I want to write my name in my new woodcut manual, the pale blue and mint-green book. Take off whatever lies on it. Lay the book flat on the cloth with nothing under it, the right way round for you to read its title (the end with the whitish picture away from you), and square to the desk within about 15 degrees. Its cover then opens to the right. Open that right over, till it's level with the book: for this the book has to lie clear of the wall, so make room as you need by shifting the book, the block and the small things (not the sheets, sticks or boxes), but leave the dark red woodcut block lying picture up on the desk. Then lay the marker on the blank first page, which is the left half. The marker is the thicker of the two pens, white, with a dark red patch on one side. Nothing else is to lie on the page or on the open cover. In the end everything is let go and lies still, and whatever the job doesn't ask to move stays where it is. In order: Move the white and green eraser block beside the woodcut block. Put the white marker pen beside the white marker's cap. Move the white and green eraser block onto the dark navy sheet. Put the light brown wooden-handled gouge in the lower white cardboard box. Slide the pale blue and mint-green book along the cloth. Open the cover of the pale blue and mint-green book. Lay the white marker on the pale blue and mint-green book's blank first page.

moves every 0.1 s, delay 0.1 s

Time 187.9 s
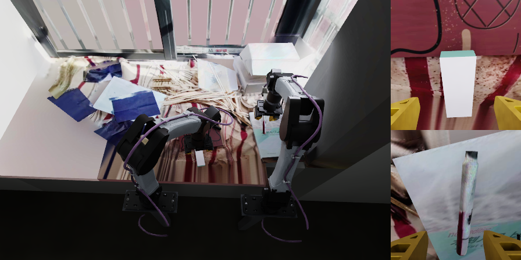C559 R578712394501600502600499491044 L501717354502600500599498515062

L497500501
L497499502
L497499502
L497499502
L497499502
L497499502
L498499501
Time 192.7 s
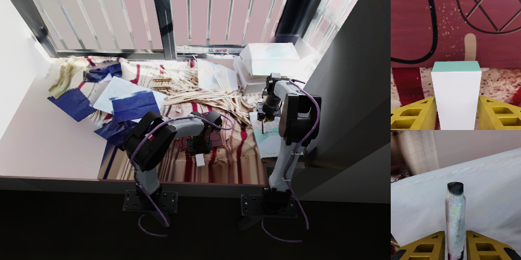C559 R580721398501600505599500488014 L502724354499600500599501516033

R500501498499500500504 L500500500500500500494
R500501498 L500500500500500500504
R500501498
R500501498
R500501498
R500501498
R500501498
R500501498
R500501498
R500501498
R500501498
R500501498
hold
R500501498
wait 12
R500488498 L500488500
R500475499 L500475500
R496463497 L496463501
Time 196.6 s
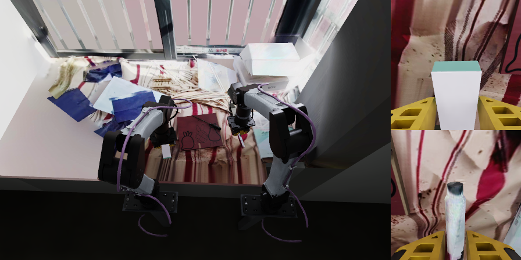C559 R543713374503600494598498521014 L463712359499600499598501519033

R426489472509489504500 L438503501500516500500
R425489472509489504500 L458515500500515499500
R425490470508489505500 L476527500500513499500
R423491471507489505500 L492533501500511499500
R421492474506490506500 L497530504502508499500
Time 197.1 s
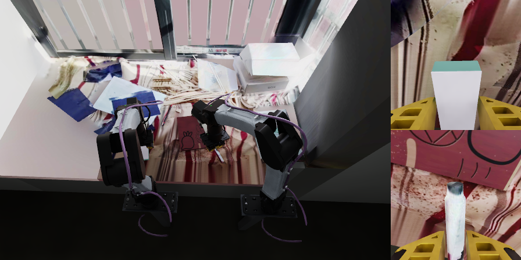C559 R516713357505600497590497543014 L443716357499600496599501511033

R429499477505491505500 L498523508505505500500
R440505478504493505500 L498520509505503500500
R460516487503497505500 L498514508505502500500
R473523497504501506500 L498508507504502499500
R480523503505502507500 L498504506504502499523
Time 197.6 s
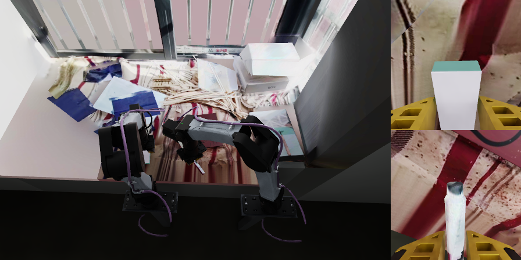C559 R495718346506600498582496556014 L443724357499600497600501506033

R484521503504502507500 L498503504503501499523
R486518503504502507500 L499503502502501499514
R486516504504502507500 L499503501
R486509503504501507500 L499503501
R487505502504501506500 L499503501
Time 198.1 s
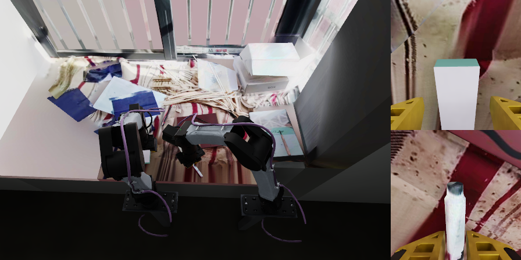C559 R494726346505600498583496556014 L443724358499600498600501506054

R487505502504501506518 L499503501
R488505502504501506518 L499503501
R488503502503501505513 L499503501
R488502501502501505500 L500503501
R488502501502501506500 L501502500
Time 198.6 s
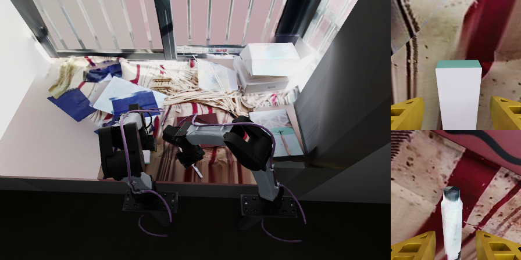C559 R494727347506600500583496555031 L443725359499600499600501506054

R487502501502501506500
R487502500503501506500
R487502500502501506500
R488502500502501506500
R488502500502501506500
R487502500502501506500
R488502500502501506500
R488502500502501506500
R488502500502501506500
R492492499502501506510 L500486501
R497482499502501506510 L500472500
R499464499502501506506 L502456501
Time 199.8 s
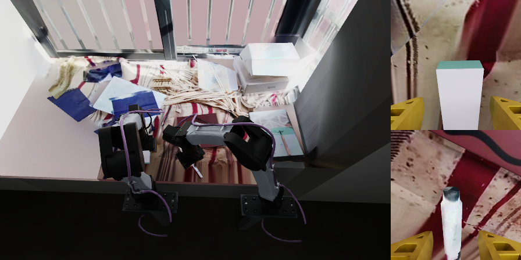C559 R494726347505600500583496555038 L442725358499600499600501505054

R501447498502501506500 L503443504
R515435501503502506500 L521447507501509499500
R526429506504504506500 L539458506499518499500
R550444509504506504500 L559475507498527498505
R567463510503508502500 L567485510498530498505
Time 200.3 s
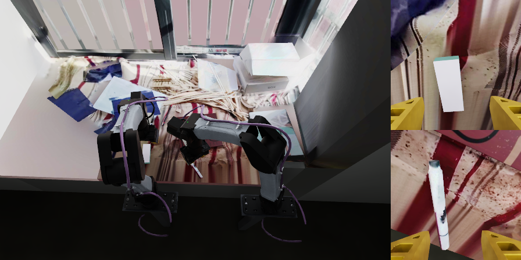C559 R500713348503600500585497552041 L449710363498600503600502493055

R580480509502508500500 L569491515499531497506
R582487508502507499500 L570494519499532497500
R578488511504506500500 L570494521501532497500
R577487512505505500500 L572493523502533496500
R577487513506504499500 L573493523502534496505
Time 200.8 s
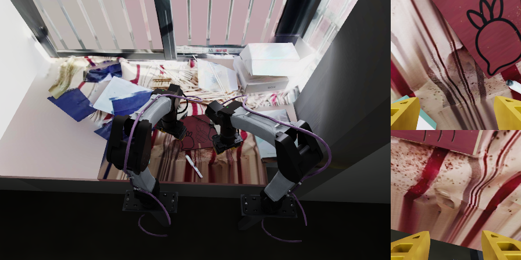C559 R533707354504600497594497535041 L476709371500600501587500451062

R578488513506503498500 L574493525503534496505
R578489512506503497500 L574494524502535496506
R579490512506502497500 L573494521502536496500
R578490512505501496500 L572495519501536497505
R578490513505501496500 L571495516500537498500
